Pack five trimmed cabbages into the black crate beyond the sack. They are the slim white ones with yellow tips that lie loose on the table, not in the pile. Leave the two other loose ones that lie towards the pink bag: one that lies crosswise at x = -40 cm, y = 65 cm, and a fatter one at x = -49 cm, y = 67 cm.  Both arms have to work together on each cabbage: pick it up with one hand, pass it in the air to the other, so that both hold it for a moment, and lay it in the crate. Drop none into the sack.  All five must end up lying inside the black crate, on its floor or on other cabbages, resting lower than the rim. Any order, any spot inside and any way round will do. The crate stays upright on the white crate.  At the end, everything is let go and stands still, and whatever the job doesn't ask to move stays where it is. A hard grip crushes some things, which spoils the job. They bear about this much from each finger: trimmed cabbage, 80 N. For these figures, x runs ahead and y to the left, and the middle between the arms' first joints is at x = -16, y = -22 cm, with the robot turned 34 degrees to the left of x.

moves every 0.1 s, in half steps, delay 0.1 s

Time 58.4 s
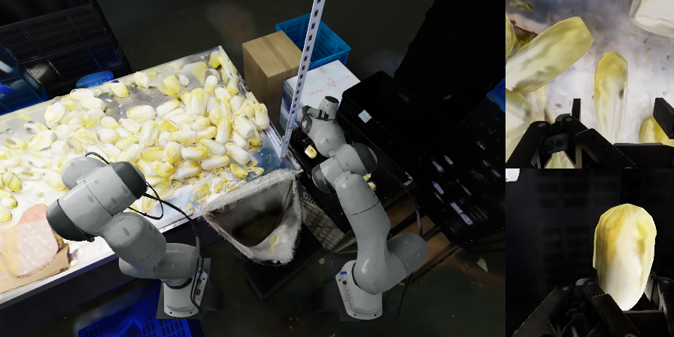C560 R573822465479597485419474447046e580704368 L352789372500600499440499420075e414643315

R497566506e517540514 L502526500500498500500
R501564506 L502526500
R502564504 L502528500
R498564504 L502530502
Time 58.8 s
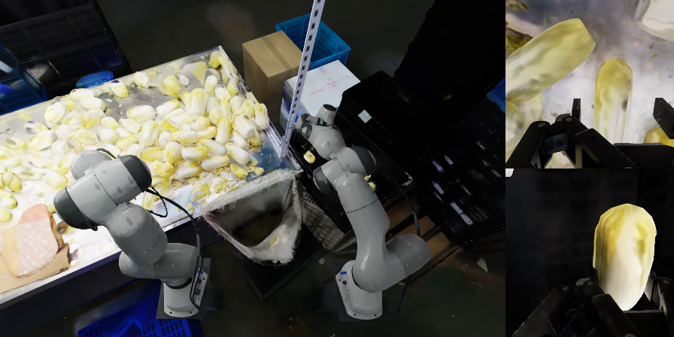C560 R573835465479597485420474447046e582713370 L352795371500600499440499420075e414645322

R498560504 L500526502
R499550506 L500522504
R499538506 L500516502
R500522504 L500510502
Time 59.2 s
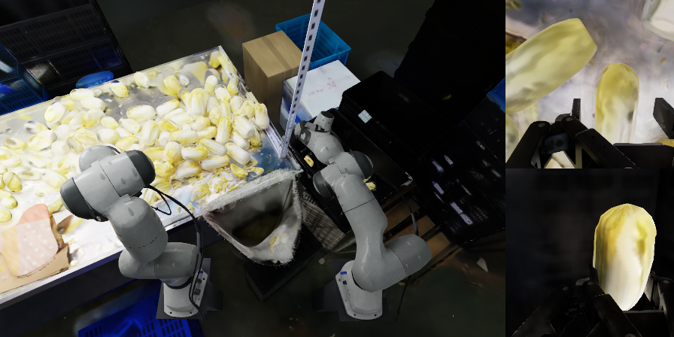C560 R573846465479597485420474447046e584721371 L352799371500600499440499420075e414647328

R498518502 L500508502
R498518504 L500508504
R500524502 L500510502
R500522502 L500508502
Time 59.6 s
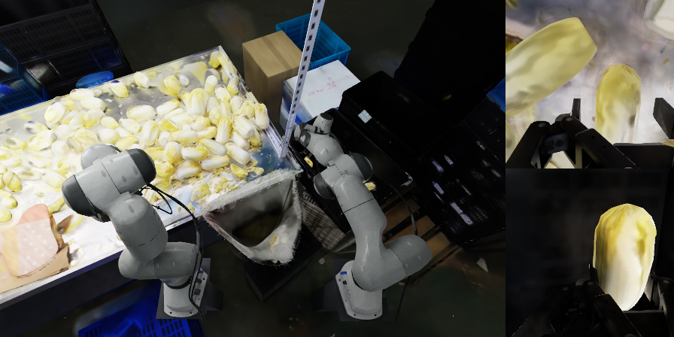C560 R573850465479597485420474447046e585725371 L352801371500600499440499420075e413648330

R500516504 L500506502
R498514504 L500506502
R500518502 L502506504
R500516500 L502506502
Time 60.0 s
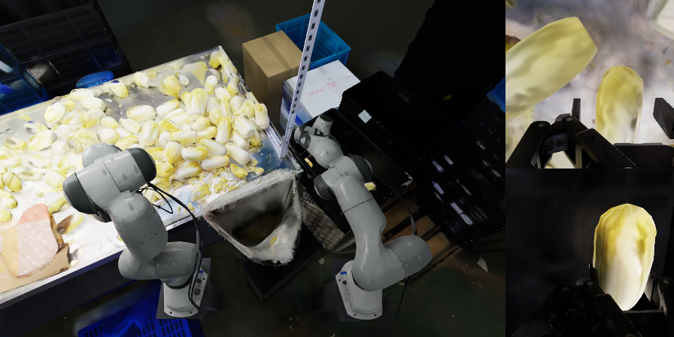C560 R573853465479597485420474447046e586728372 L352802371500600499440499420075e413649331

R498508502
R498502502
R500502502
hold
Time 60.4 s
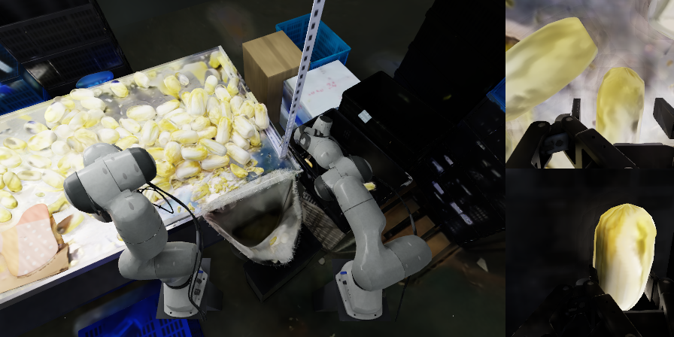C560 R573853465479597485420474447046e586729372 L352803371500600499440499420075e413649331

hold
hold
hold
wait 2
R500500500500500500526 L500500500500500500460
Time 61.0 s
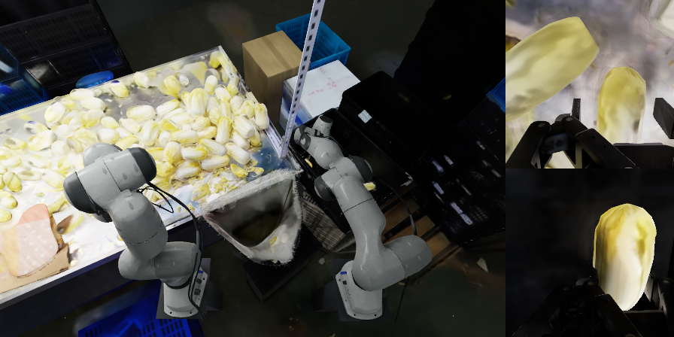C560 R573854465478597485420474447046e586729372 L352803371500600499440499420075e413649331

R500500500500500500526 L500500502500500500460
R500494500500500500526 L500500502500500500460
R500490500500500500519 L500500500500500500460
R498466498500500500510 L500502498500500500460
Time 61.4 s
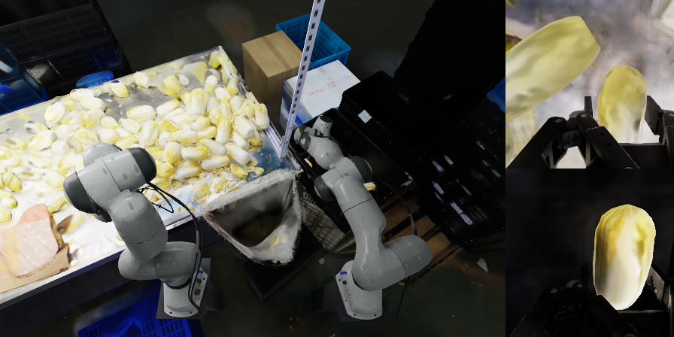C560 R573853466478597486420474447071e586727371 L352803372500600499440499420045e413649331

R500448496 L500502500500500500460
R500430496 L500490500500500500460
R501430494 L500480500500500500460
R503432492 L500460500500500500460
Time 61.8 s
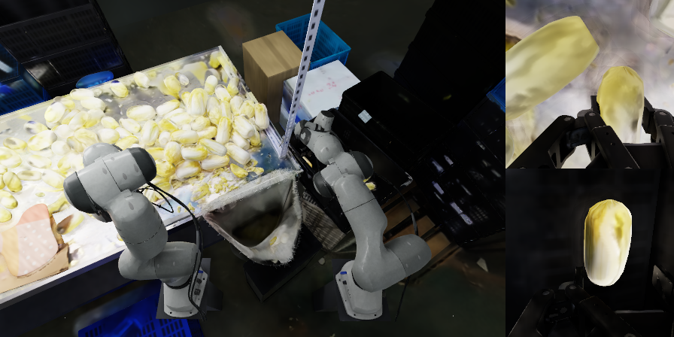C560 R573840466478597486420474447072e583717371 L352801372500600499440499420041e413648329

R501432492 L502448498
R501430492 L506442499
R503432492e505438490 L508442499
R504434484e505432486 L514444501
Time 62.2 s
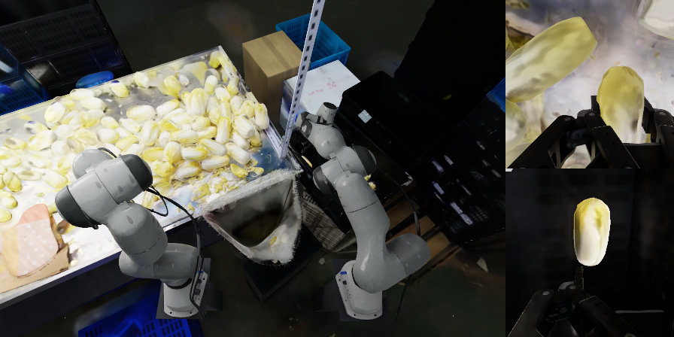C560 R573825466478597486420474446072e582705369 L353791372500600500440499420041e414643317

R504434478 L520446502500502498490
R503438468500502502500 L530454505503506494490
R502440460 L535458507503508492490
R505446452497504506500 L541468510503508492490
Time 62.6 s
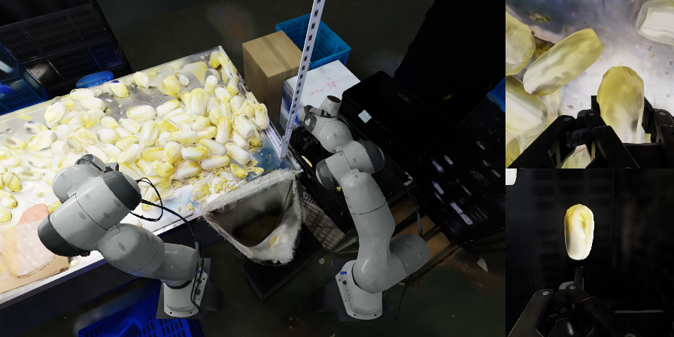C560 R573811461477596486419473447072e582691365 L358781373503600501437503422041e413640303

R505448448497506508500 L547472515503508494490
R508454442497506510500 L551482515503510492490
R506456440499508510500 L553488513503512492490
R502458438499508510500 L553494515505512490490
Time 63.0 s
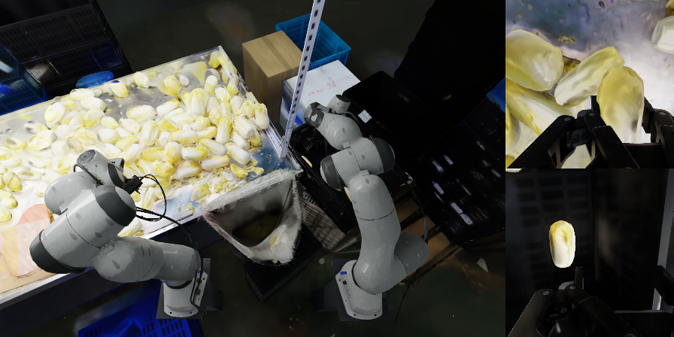C560 R574801451470594485419466452072e583677358 L368777376508600502432507427041e412640295

R504460440499508512500 L555498517505512490490
R504456442499508512500 L555500515505512490490
R506456442499508512500 L555498517503512490490
R504456438497508512500 L555498515505512488490
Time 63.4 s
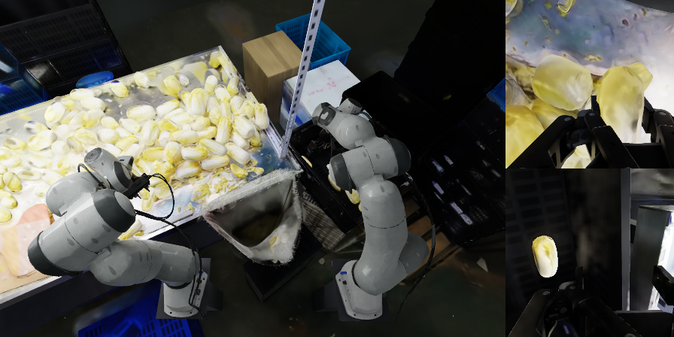C560 R575791439461591487419459458072e587665349 L379777380515599504426514434041e412640294

R502458440497510514500 L555498515505514488490
R502458440497510514500e541450452 L555498515505514488490
R502456440499508514500e543450450 L555498517505514488490e503500506
R504456440499510514500 L553498517505514486490e505500511
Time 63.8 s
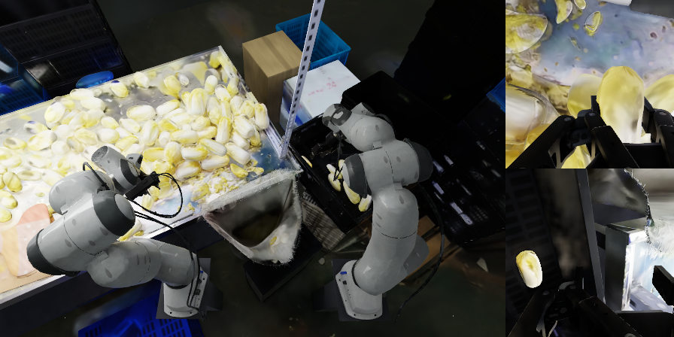C560 R576782428450586488421450465072e594655340 L390776383523597505421522443041e412640294

R504460438497510514500 L553500515503514488490
R504466436497510514500 L551502515503516488490
R502468434497510514500 L552500519505516488490
R480478440498510516500 L551500517505514486490
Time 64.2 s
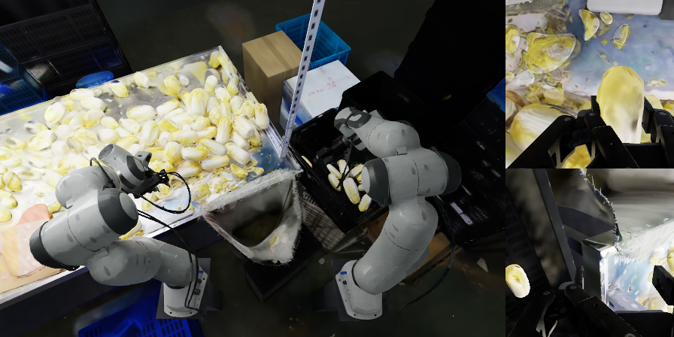C560 R577774415441580491424441473072e601647329 L401777386532595504417530453041e412640297

R459488448498510516500 L551500517505514488490
R439498468499510514500 L551500517503516488490
R429498481497510514500 L553500517503516488490
R427492491497512514500 L553500517503516486490
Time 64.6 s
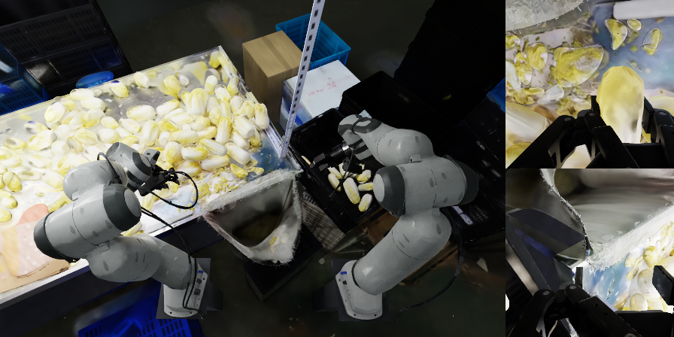C560 R566772408431572495430432480072e603644323 L412777389540591503415539464041e414640301

R429494491497512514500 L551500517505514486490
R430494493499512514500 L549500517505514488490
R428494495498510516500 L551500517505516488490
R430496499498510516500 L553500517503516488490
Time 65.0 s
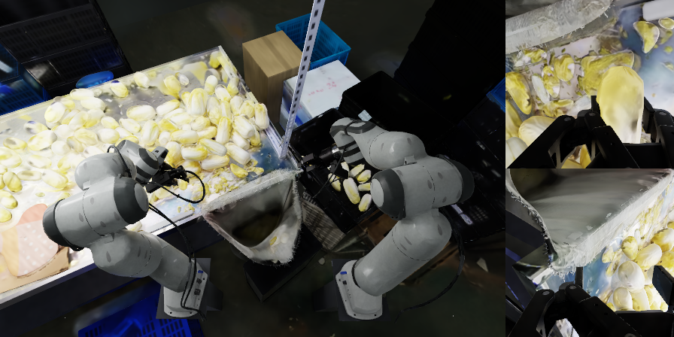C560 R551770407423564500437424488072e601644323 L423777393549587501415547476041e417640307

R430498499499510514500 L551500517503514488490
R428498501499510514500 L553500517505514488490
R428496501497510514500 L553498515505514488490
R429498503497510514500 L551500517503514488490
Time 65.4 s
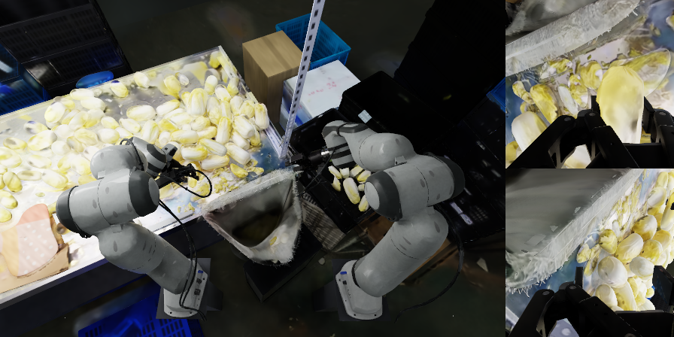C560 R536769408417555505445417494072e597645324 L434777396556583498417555486041e422641314

R429496505499510512500 L550500519503514488490
R427494503499510512500 L550500519503514488490
R427496503497508512500 L553500517505514490490
R429498503499508512500 L553498517505512490490
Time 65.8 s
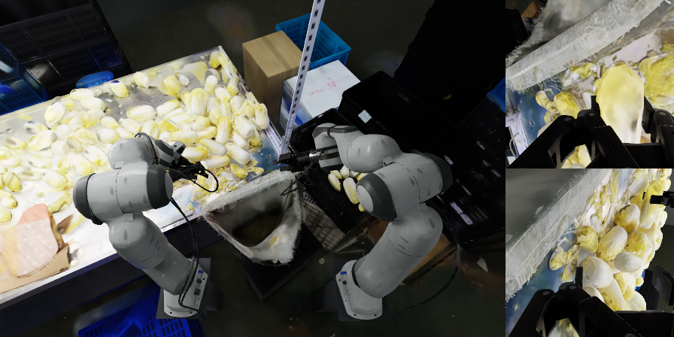C560 R521767409412547510453412500072e592647325 L445777399561579493421561497041e428643320

R429498505499508512500 L551500515503512490490
R430496501499508512500 L551500515503512490490
R429496503497508510500 L551498517503512490490
R429500505497508510500 L553496513503510490490
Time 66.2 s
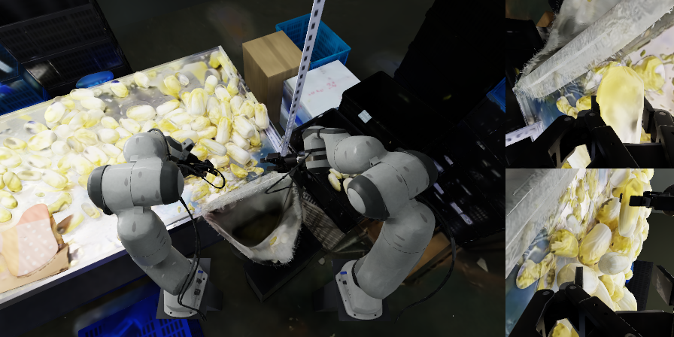C560 R507766410409539515461408504072e587650328 L456777402566575490426567505041e434645325

R427502505499508510500 L553494511503510492490
R429506507499506508500 L552492507503510492490
R431510507499506506500 L554490505503510492490
R437512510e478522522 L546488500503506494490
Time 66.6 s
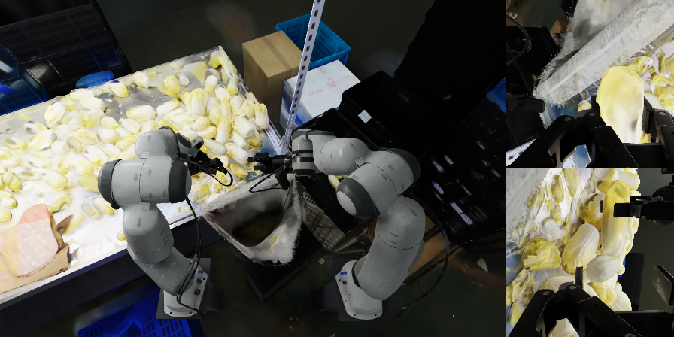C560 R492767412408533520468406507072e581653330 L468776404569571486430571512041e437646327

R447516507e482522522 L538488498502504496490
R461512508 L531488495
R478506502 L516492498
R478508498 L512492497
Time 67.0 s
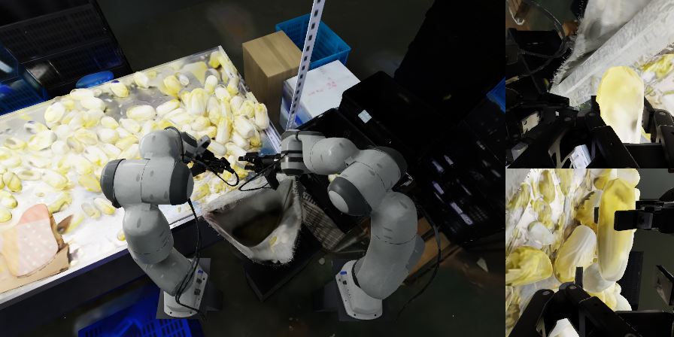C560 R483769414408533520468406507072e577657334 L474774403570570485432572514041e438646327

R480508502 L515492495
R478510504 L517490496
R480510500 L514492497
R484504498 L510494497
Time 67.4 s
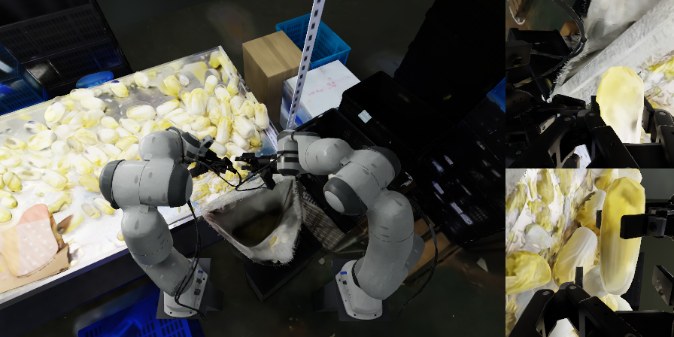C560 R480771414408533520468406507072e575659335 L477773403570570485432572514041e438645325

R484504498 L510494497
R484506498 L513494495
R484508500 L512492497
R490504499 L506494497
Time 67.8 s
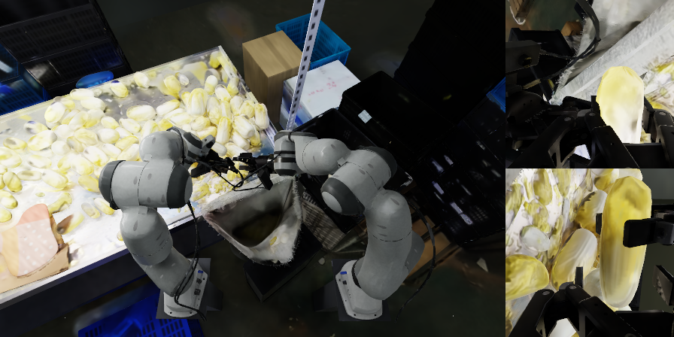C560 R477771415408533520468406507072e573660335 L479773402570570485432572514041e438645325

R496502498 L502496498
R498500496
R498500496 L500496500
R498500496 L500496500
R498500496 L500496500
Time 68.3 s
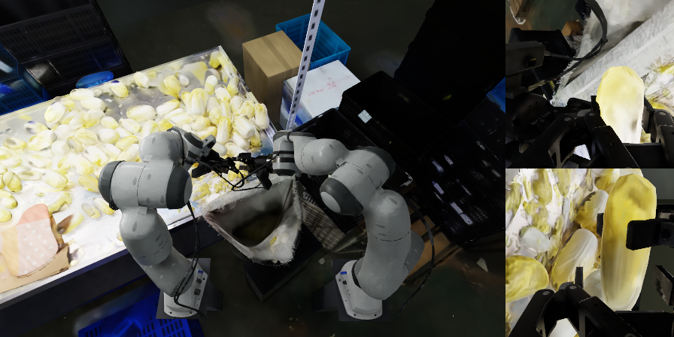C560 R476772415408533520468406507072e573661336 L479772402570570485432572514041e438645324

hold
hold
hold
hold
R500496500500500500460
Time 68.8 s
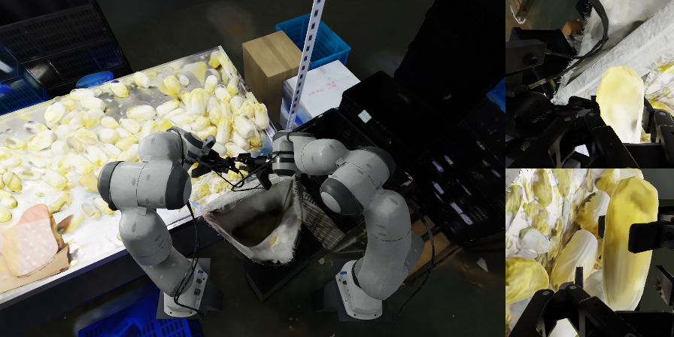C560 R476772415408533520468406507072e573660335 L479772402570570485432572514041e438645324

R498492500500500500460
R498494500500500500460
R498500500500498500460
R500502500500498500460
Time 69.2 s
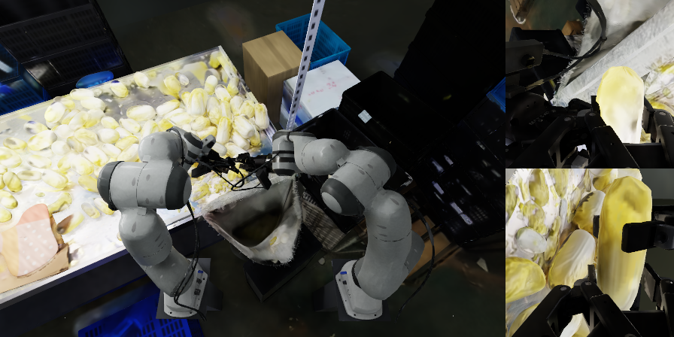C560 R476771415408533520468406507042e573660335 L479772402570570485432572514041e438645324

R498502500500500500460
R498502500500500500460
R498502500500500500460
R498502502500500500460
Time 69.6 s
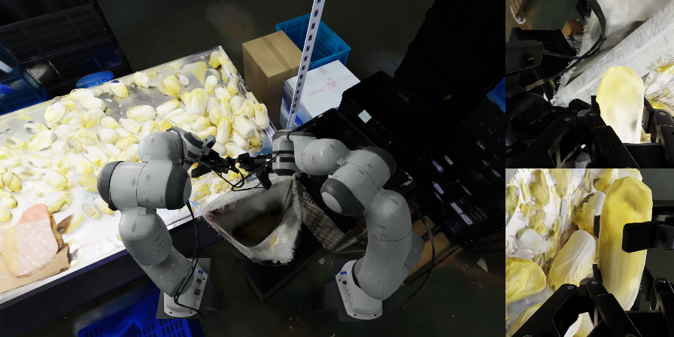C560 R476770415408533520468406507040e573660335 L479772402570570485432572514041e438645324

hold
hold
hold
hold
L502498498500502500534
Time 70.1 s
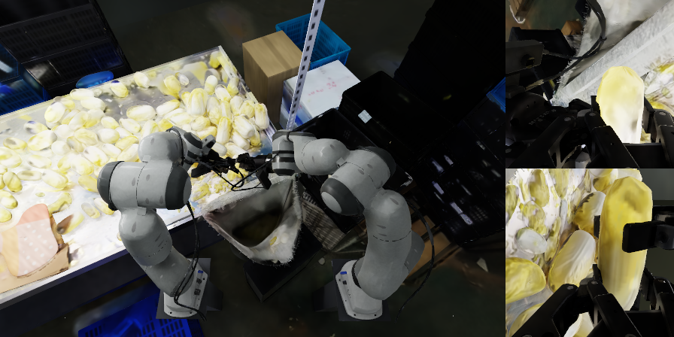C560 R476771415408533520468406507040e573660335 L479772402570570486432572514041e438645324

L502498498500502500534
L496492500500502498534
L487488505498500500526
R516496498 L473480507500500500518
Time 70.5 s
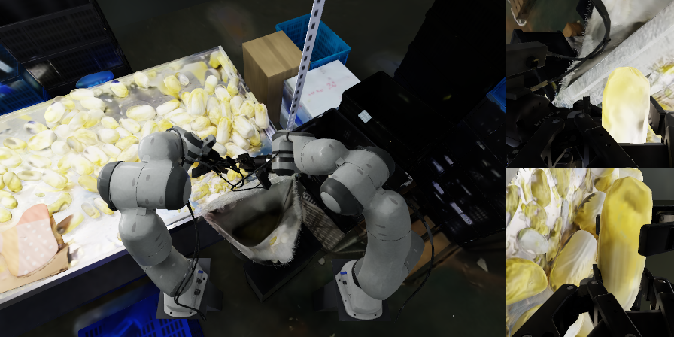C560 R476771415408533520467406507040e573660335 L479771402570569485432572515065e437644323

R531496495 L469478507500500500509
R553498491 L465476505500498502500
R565500490 L461474504
R571500489498500500490 L462476502501498506500
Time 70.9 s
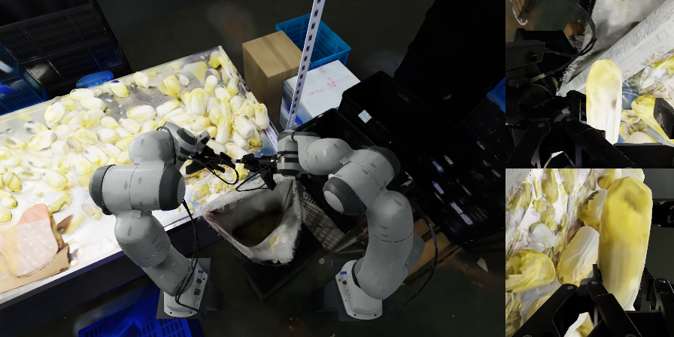C560 R485772414408534521467406507040e576658334 L473765404570570485432571515075e433643321

R570498487496502498490 L458480500499498506500
R568498486496504496490 L454486498501498508500
R568500486496506496490 L452490497501498508500
R569502489495506493490 L452496493501498510500
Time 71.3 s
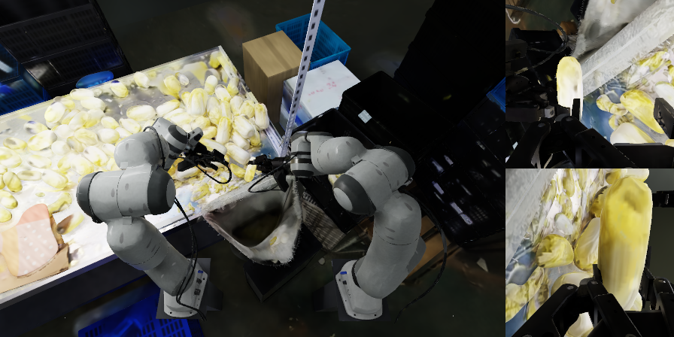C560 R500773413410537523465407511040e582654332 L464761404567573486428568514075e428642316

R568500486495506493490 L453500491501498510500
R567498488495506493490 L453504491501498510500
R568502486495506493490 L453506489501498510500
R569502489495506491490 L451508487501498510500
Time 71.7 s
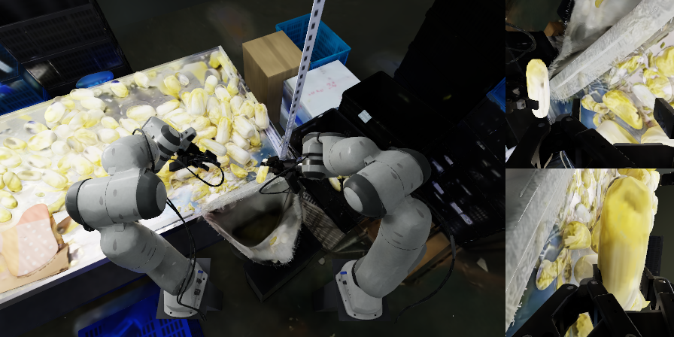C560 R514774411413542527461410516040e588650328 L455761402562578487424563513075e424641312

R567500488495508491490 L453508487501498510500
R568500486493508491490 L453508487501496512500
R568502486493508493490 L453506489503496512500
R567502490493508491490 L455506490503498512500
